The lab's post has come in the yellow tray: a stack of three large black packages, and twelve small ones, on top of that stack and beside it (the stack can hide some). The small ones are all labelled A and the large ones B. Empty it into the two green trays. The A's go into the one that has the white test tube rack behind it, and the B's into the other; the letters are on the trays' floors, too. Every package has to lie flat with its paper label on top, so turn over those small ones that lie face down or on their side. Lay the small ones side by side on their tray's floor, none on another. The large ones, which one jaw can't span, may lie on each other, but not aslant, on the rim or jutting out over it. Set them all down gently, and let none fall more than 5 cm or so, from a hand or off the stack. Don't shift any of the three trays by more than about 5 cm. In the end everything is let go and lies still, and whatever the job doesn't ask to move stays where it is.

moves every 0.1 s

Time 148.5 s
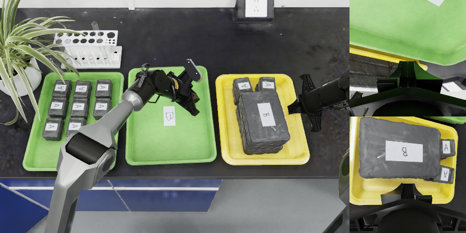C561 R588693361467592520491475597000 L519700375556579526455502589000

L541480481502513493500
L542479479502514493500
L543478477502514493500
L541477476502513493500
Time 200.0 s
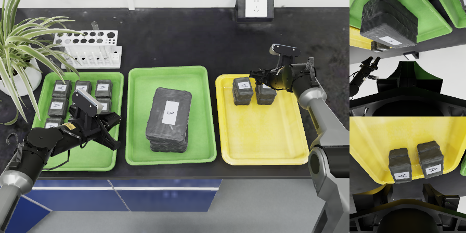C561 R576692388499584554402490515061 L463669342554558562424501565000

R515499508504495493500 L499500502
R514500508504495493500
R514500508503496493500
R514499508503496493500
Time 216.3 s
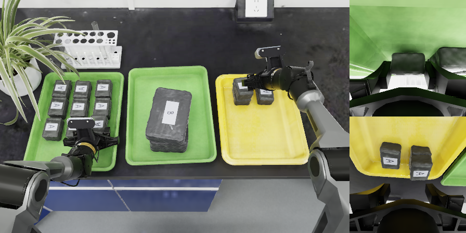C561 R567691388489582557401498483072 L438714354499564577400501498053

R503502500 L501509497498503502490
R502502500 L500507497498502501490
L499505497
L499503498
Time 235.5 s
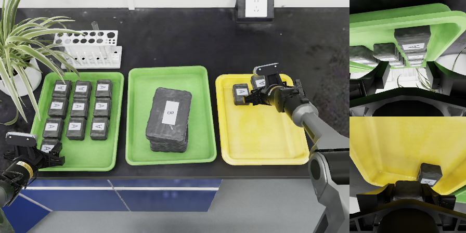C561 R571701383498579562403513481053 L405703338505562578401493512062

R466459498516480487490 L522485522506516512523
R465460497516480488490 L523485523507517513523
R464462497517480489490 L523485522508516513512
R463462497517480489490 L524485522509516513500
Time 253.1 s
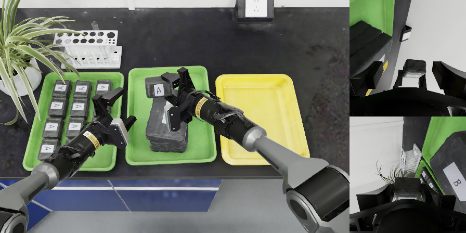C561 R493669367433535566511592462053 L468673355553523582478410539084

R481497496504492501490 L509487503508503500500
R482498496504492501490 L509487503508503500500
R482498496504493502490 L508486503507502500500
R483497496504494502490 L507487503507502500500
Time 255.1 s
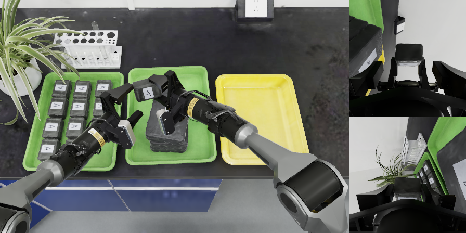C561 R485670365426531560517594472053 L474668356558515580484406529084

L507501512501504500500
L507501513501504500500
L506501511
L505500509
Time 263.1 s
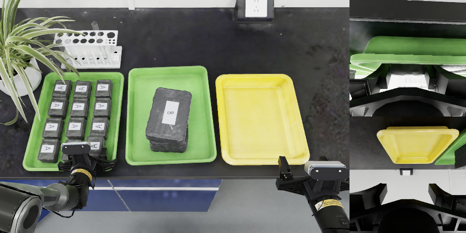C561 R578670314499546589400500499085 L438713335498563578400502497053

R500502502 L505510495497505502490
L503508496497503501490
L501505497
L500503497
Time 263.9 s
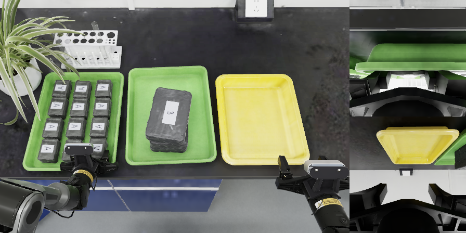C561 R578670314499546589400500499085 L439715335500565576400500500053

L500501499
hold
hold
L499500499500500500514
L500500499500500500510
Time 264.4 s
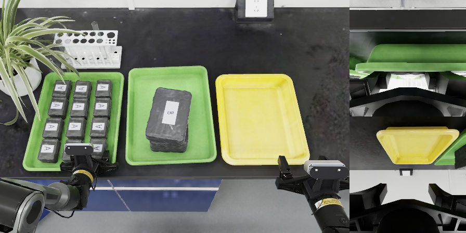C561 R578670314499546589400500499085 L439715335500565576400500500054

L500499499500500500508
hold
L500492499
L500484499
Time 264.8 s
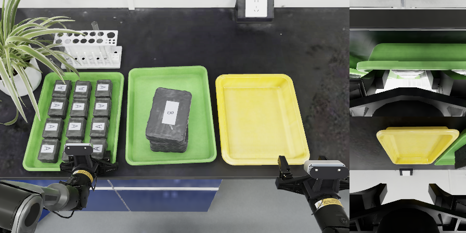C561 R578670314499546589400500499085 L439715334501565576400501500062

L499479498
L499477498
L500475500
L501473501502501499500
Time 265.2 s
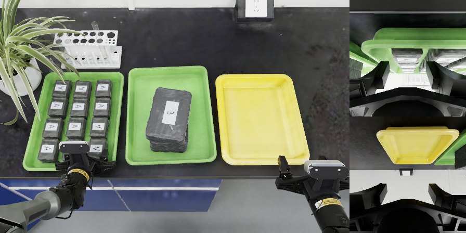C561 R578670314499546589400500499085 L439707333501565576400501500062

L503472501503502497523
L505471500504503496523
L504471499504503496512
L503470498505504497500
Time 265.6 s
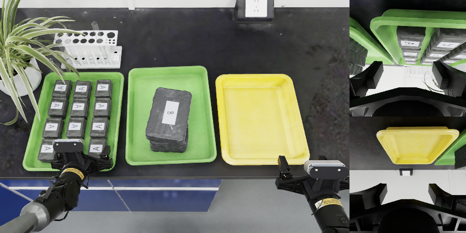C561 R578670314499546589400500499085 L440698331505562578400507502084

L502471497505504498500
L501471496505504498500
L499472495505503499500
L498472494504502499500
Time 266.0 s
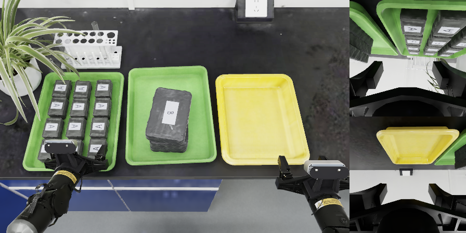C561 R578670314499546589400500499085 L439690329510557582401509506084

L496474492504502500500
L495474491504501501500
L494476490504501502500
L493477490504501503500
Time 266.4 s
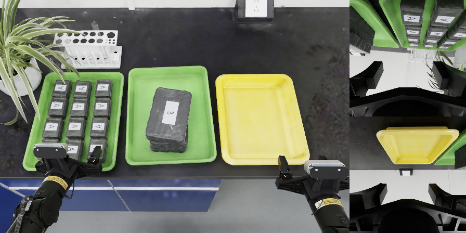C561 R578670314499546589400500499085 L438682324511553584401510507084

L491478489504500504500
L489479488504499504500
L488481486504498505500
L487482486503497505500
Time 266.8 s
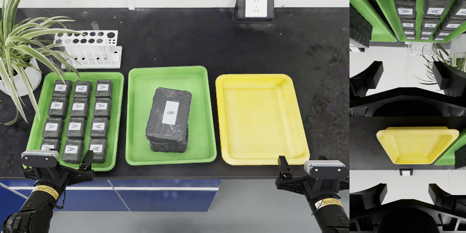C561 R578670314499546589400500499085 L434676319508549587400505506084

L489485489502496503500
L492489493501497502500
L494491496501497502500
L494491498501497501500
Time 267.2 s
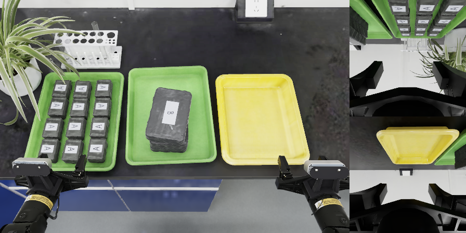C561 R578670314499546589400500499085 L432673315504547588400502503084

L494491499501497501500
L495491499
L496492501
L498494503
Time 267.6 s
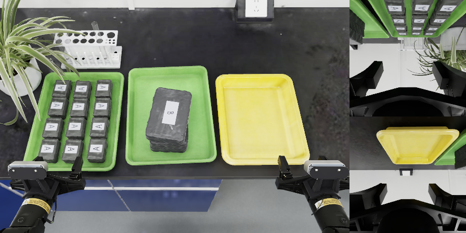C561 R578670314499546589400500499085 L430672313501546589400500501084

L499495504
L500495505
L500495505
L500495505
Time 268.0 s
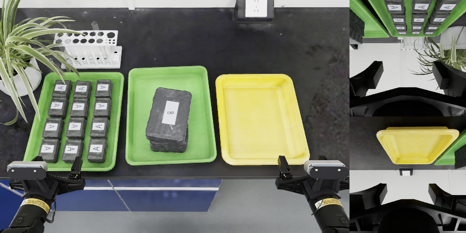C561 R578670314499546589400500499085 L430671313501546589400500501084

L500497504
L500499503
L500500502
hold
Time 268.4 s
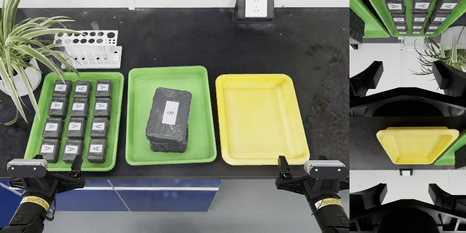C561 R578670314499546589400500499085 L430671314501547588400500501084

hold
hold
hold
hold
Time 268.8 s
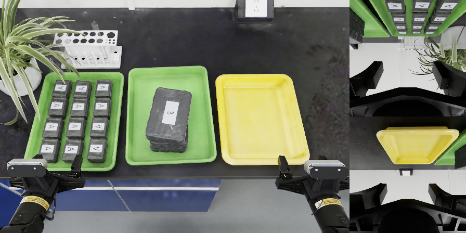C561 R578670314499546589400500499085 L430671314501546589400501501084

hold
hold
hold
hold
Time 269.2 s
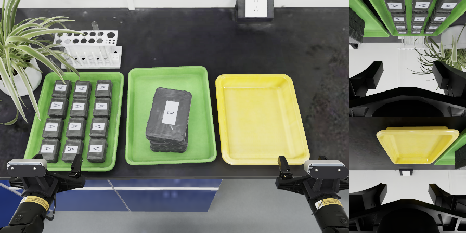C561 R578670314499546589400500499085 L430671314501546589400501501084

hold
hold
hold
hold
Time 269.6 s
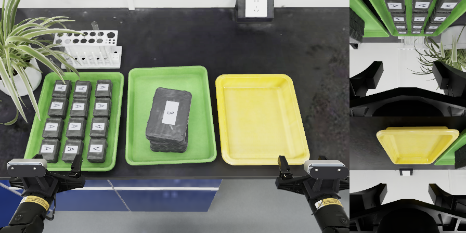C561 R578670314499546589400500499085 L430671314501546589400501501084

hold
hold
hold
hold
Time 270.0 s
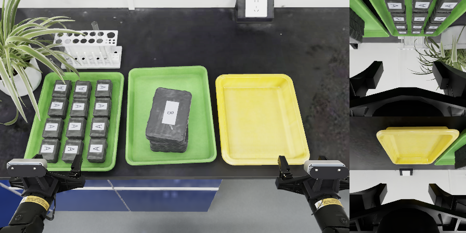C561 R578670314499546589400500499085 L430671314501546589400501501084

done
